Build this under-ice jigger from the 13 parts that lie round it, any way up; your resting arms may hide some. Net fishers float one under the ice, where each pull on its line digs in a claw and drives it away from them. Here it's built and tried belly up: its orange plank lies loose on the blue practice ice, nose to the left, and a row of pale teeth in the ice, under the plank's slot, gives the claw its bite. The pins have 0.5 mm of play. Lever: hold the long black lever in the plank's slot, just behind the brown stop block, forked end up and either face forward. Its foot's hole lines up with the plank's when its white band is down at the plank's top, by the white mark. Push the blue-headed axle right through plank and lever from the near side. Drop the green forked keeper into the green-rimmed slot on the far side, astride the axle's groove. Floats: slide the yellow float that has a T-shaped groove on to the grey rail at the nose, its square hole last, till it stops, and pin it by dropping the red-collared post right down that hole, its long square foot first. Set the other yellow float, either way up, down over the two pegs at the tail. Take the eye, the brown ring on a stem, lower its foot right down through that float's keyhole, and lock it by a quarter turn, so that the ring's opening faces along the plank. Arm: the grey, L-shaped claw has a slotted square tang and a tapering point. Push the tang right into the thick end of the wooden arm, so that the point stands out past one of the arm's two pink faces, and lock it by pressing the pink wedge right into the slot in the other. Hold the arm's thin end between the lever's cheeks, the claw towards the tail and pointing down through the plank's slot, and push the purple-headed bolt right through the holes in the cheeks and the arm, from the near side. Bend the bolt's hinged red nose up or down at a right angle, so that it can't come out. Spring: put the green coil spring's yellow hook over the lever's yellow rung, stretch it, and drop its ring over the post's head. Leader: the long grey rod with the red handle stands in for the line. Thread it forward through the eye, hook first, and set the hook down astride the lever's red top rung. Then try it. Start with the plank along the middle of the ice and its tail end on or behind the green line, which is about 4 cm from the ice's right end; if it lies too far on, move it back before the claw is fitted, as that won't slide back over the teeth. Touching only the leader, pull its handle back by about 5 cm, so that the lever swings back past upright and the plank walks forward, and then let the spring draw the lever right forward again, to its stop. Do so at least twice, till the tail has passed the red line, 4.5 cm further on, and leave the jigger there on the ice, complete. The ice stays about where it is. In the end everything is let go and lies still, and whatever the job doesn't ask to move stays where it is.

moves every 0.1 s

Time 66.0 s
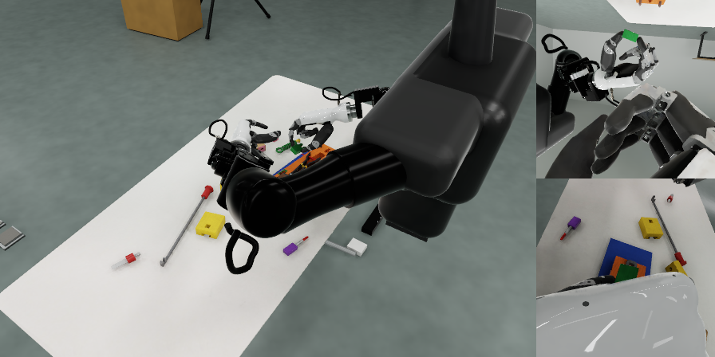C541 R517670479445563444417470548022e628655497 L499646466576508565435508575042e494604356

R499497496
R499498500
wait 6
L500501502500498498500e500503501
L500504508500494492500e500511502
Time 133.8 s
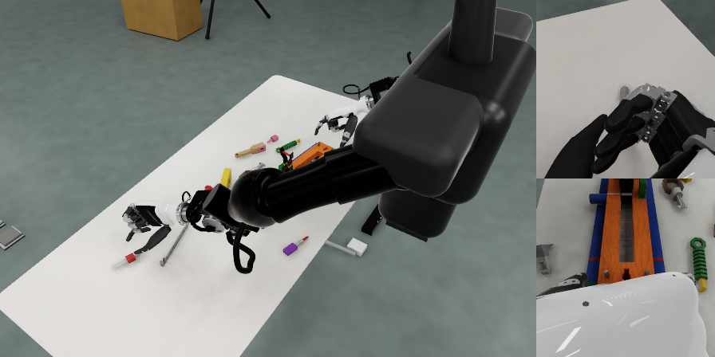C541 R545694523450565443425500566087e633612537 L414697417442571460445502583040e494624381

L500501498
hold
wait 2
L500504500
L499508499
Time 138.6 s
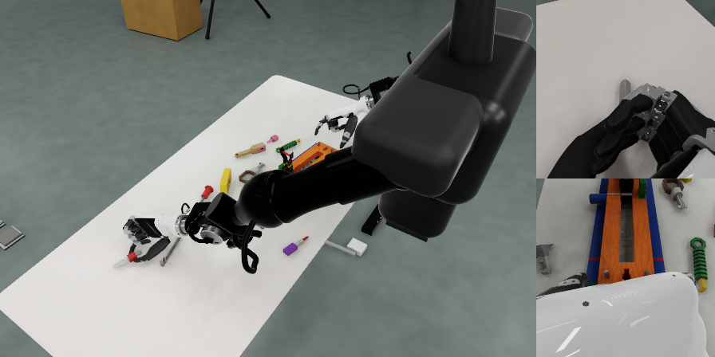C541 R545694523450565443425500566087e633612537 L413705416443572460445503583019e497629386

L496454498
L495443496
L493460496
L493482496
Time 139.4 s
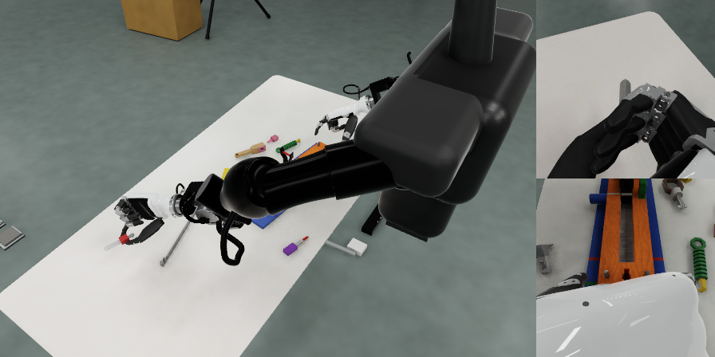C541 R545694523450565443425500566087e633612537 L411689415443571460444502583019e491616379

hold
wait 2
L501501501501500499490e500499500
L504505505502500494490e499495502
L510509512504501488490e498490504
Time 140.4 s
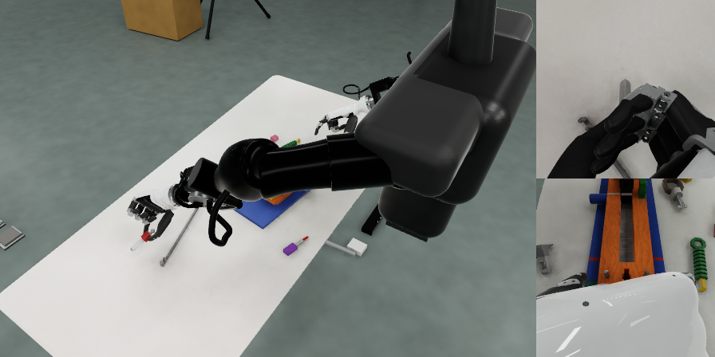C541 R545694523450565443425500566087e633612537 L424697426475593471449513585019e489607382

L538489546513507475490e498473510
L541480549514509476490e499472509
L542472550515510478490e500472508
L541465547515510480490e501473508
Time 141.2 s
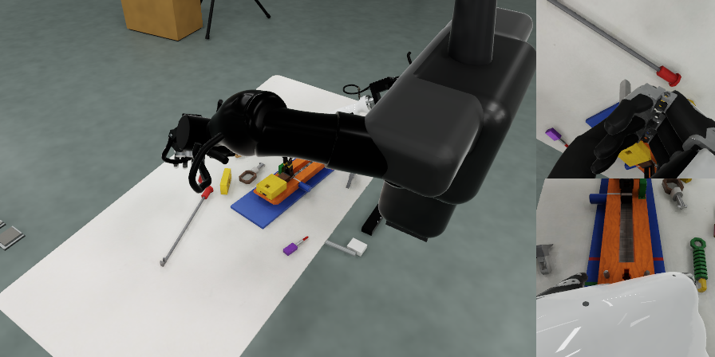C541 R545694523450565443425500566087e633612537 L456675457529596506478500598019e490589387

L512481513505504496490e502491502
L505492506502502499490e501496501
L502499502
L502500502
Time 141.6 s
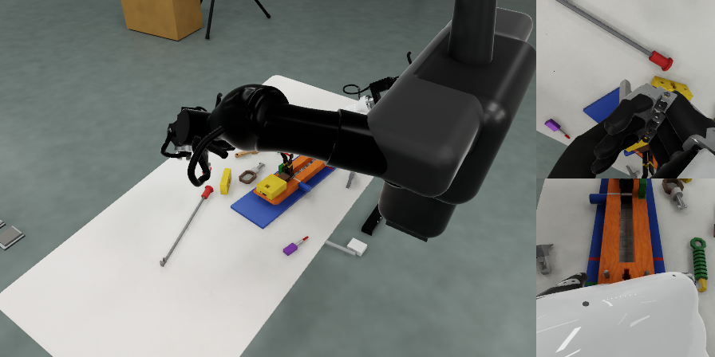C541 R545694523450565443425500566087e633612537 L457672459531595508480498598019e490587387

L502500502
L502500502
L501500502
hold
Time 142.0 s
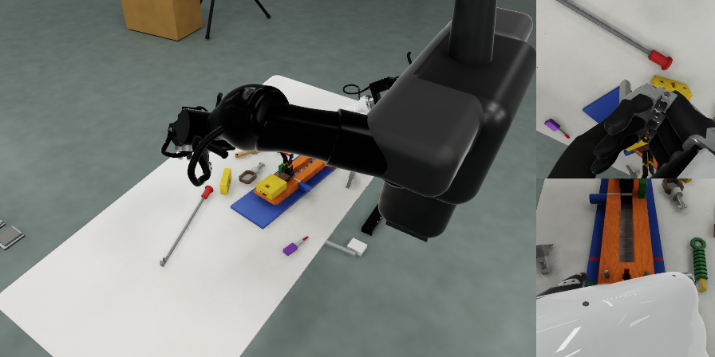C541 R545694523450565443425500566088e633612537 L458672459531595508480498598019e490587388

hold
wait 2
L539513512501505489490e499509506
L613530529503514468490e499526517
L633531527503516463490e500531520
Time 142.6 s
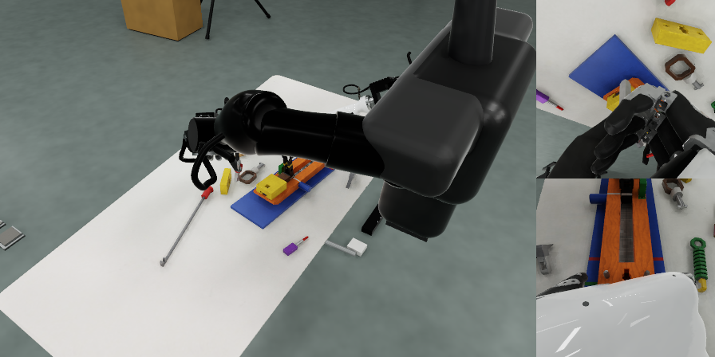C541 R545694523450565443425500566088e633612537 L484677467556583507491497600019e490591391

L574519509500509480490e500519512
L518506501499502495490
hold
hold
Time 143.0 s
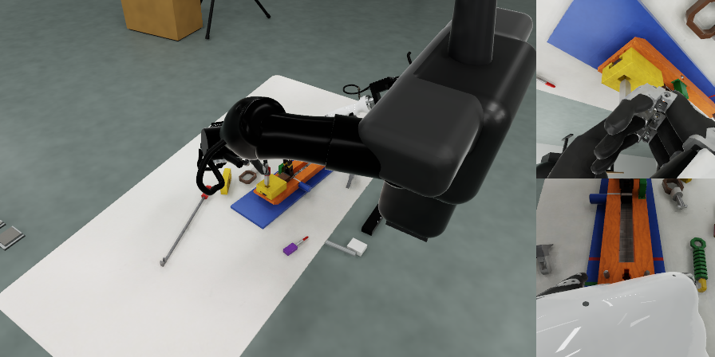C541 R545694523450565443425500566088e633612537 L496681469565576504496498600019e490596393

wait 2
L501501499
L501502499
L501504499
L500505499
L500505500
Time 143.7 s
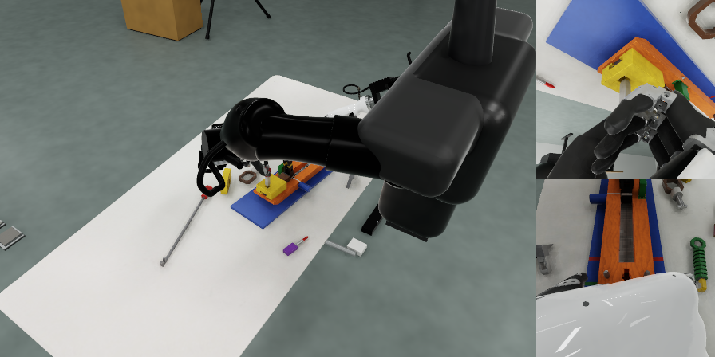C541 R545694523450565443425500566088e633612537 L496682469565576504496498600019e490596393

L500504500
L500505499e499507496
L499505499e499508495
L499506497
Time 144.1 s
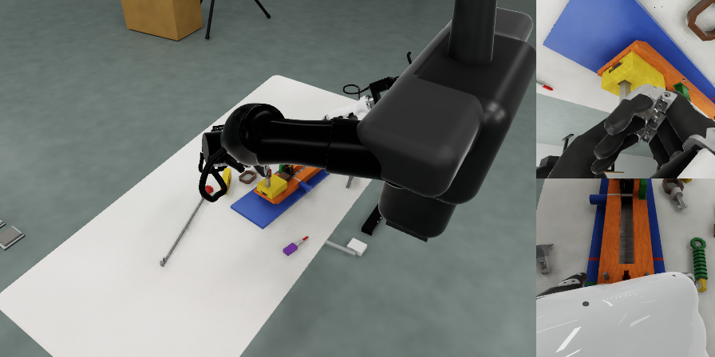C541 R545694523450565443425500566088e633612537 L497683469565576504496498600019e490599393

L499505498
L499505499
L499505499
L500505499
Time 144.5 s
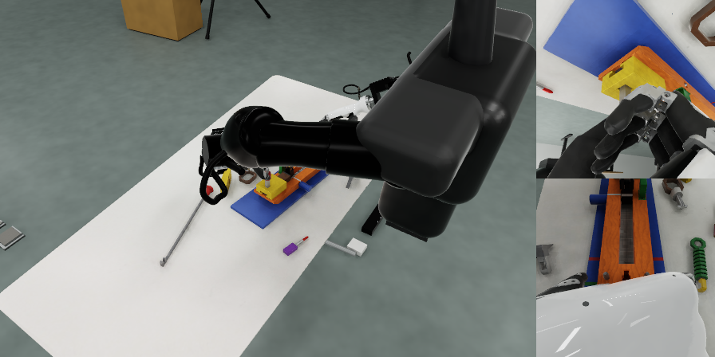C541 R545694523450565443425500566088e633612537 L496685469565576504496498600019e490600393

L500505499
L500505499
L500504499
L500504499
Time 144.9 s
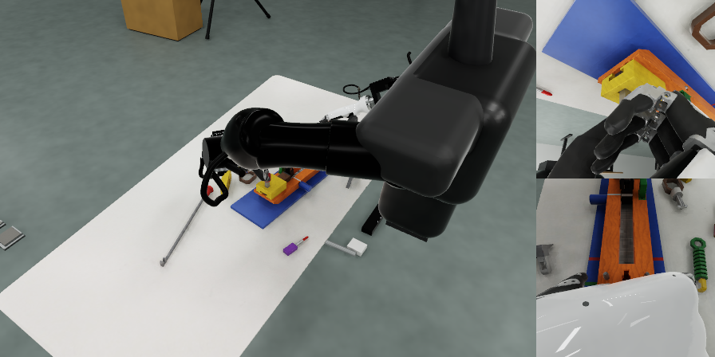C541 R545694523450565443425500566088e633612537 L496686469565576504496498600019e490601393

L500505499e500507496
L500506499e500508496
L499507497
L499505498
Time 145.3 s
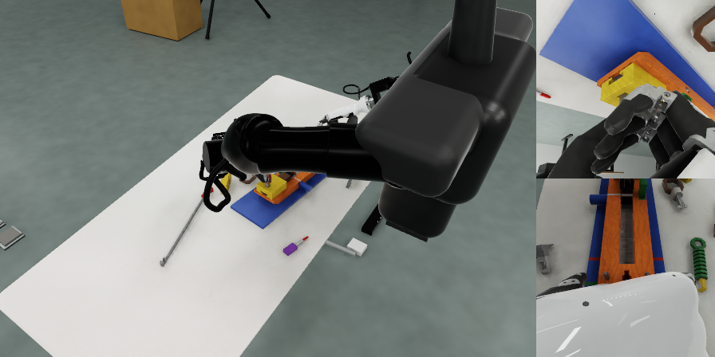C541 R545694523450565443425500566088e633612537 L497687469565576504496498600019e490603392

L499504499
L499505499
L499505499
L500506499
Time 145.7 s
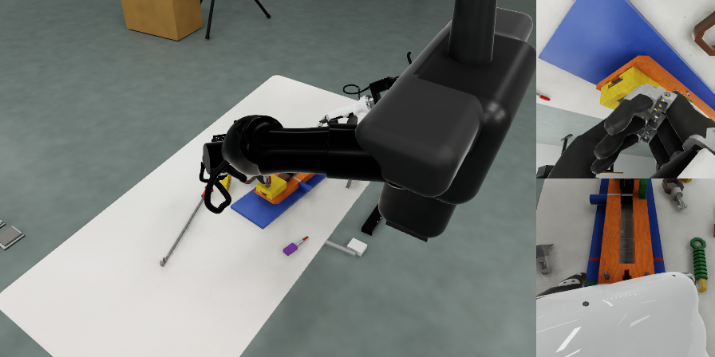C541 R545694523450565443425500566088e633612537 L496689469565576504496498600019e490604393

L500505499
L500505499
L499505499
L500505499
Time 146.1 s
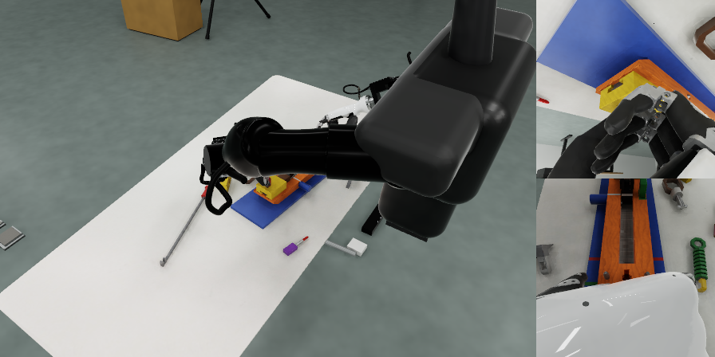C541 R545694523450565443425500566088e633612537 L496690469565576504496498600019e491606393

L500505499
L500505499e500506496
L500503499e500505496
L499503497
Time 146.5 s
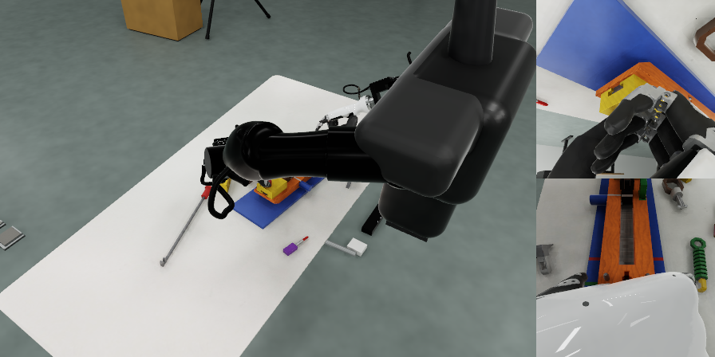C541 R545694523450565443425500566088e633612537 L497691469565576504496498600019e491607393

L498501498
L498501498
L498501498
L499501498
L499501498
hold
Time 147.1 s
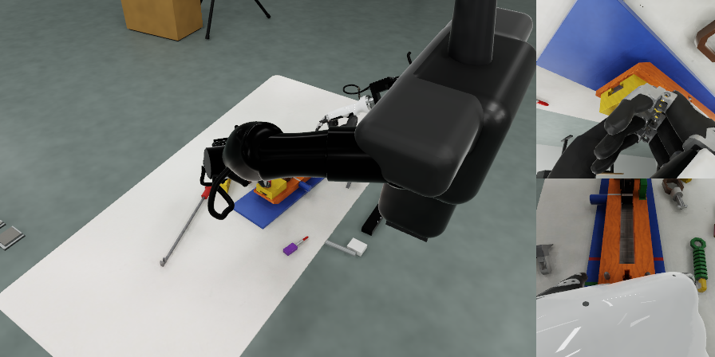C541 R545694523450565443425500566088e633612537 L496691469565576504496498600019e491607393

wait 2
L500501500500500500527
L500501500500500500527
L500501500500500500515
hold
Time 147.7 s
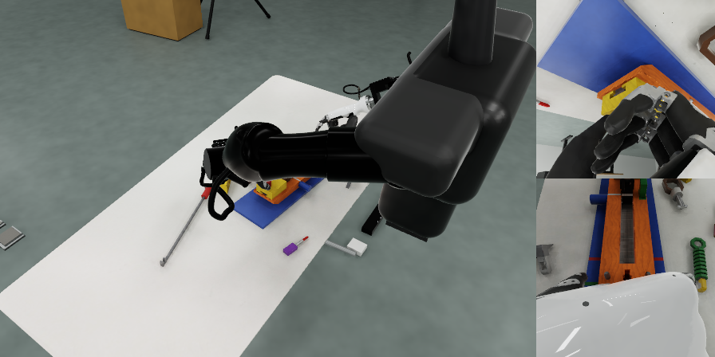C541 R545694523450565443425500566088e633612537 L496692468565576504496499600033e491607392

hold
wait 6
L498488500
L495478500
L492469500
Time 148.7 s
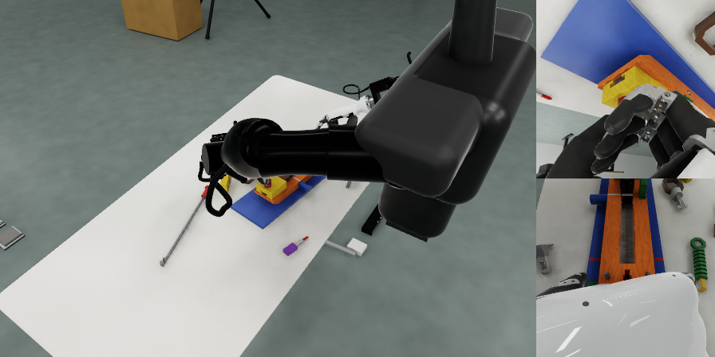C541 R545694523450565443425500566088e633612537 L496687468565576504496499600033e490604391

L492466499
L494478500
L496491500
L499499499
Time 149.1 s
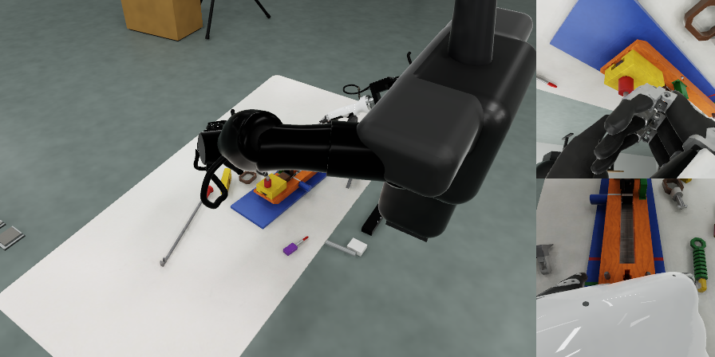C541 R545694523450565443425500566088e633612537 L494680468565576504496498600033e490600389

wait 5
L500499505503496497500e500505497
L498496519508485488500e500520491
L489497527513472478500e502538484
L473504519514463471500e506549477
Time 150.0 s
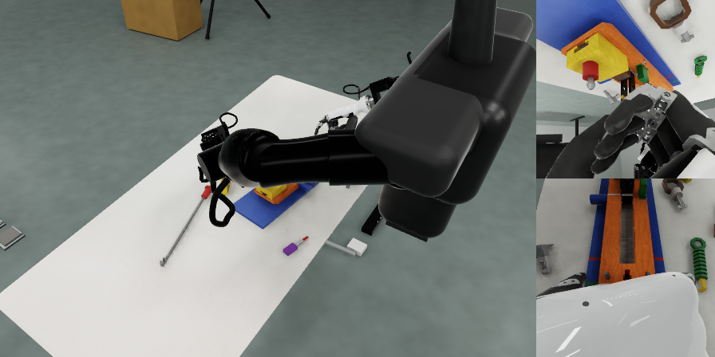C541 R545694523450565443425500566088e633612537 L490674479574557535466486593033e490608385

L458512504512460469500e510551474
L454520489508464473500e512543475
L468521484504476482500e510528482
L487515489501490493500e505513491
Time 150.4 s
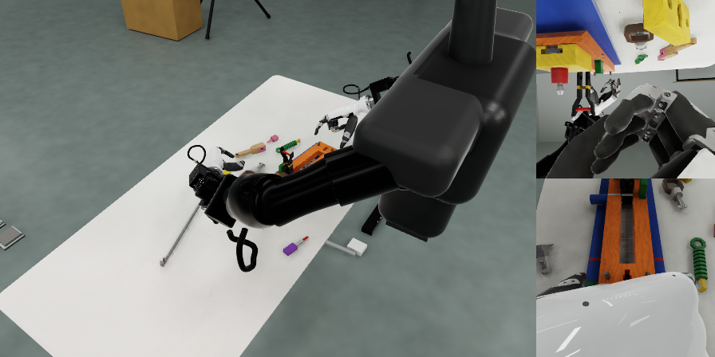C541 R545694523450565443425500566088e633612537 L475679477565528571428493569033e493623377

L498506497
hold
hold
hold
R500480500500500500476
